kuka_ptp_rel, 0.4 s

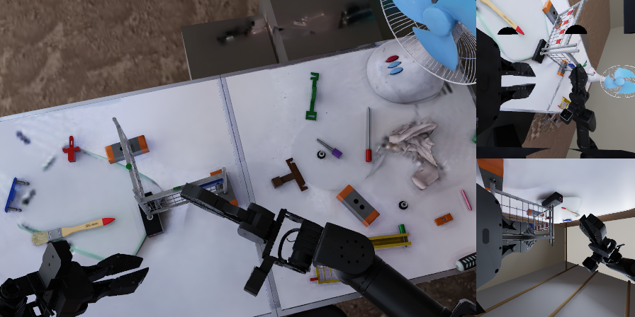R joints 7 -22 24 -97 79 -19 -10, 435 24 157, 71 71 1, 0 -1 100, 10. L joints -62 77 -100 -107 55 4 -35, 334 168 103, 8 -77 -63, -93 -28 22, 20. Camera 150 21 1112, 32 -11 -94, -33 -94 0

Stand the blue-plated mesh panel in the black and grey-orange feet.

R: PTP_REL {A1 -0.48, A2 0.35, A3 0.43, A4 1.86, A5 0.63, A6 0.00, A7 -1.41}
R: GRIP(0.0)
L: GRIP(20.8)
